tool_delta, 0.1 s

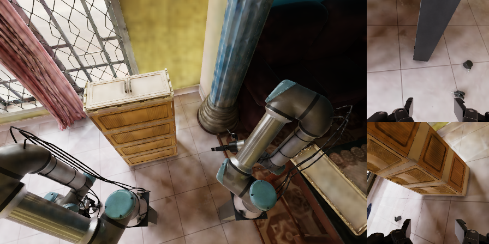R 214 1143 502, -81 58 14, 58 71 41, 68. L -539 1219 106, 39 91 -13, 10 -19 -98, 64. Camera 1628, 0 84 54, 100 0 0

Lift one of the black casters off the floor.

R500500500500500500499 L430566569511474477500
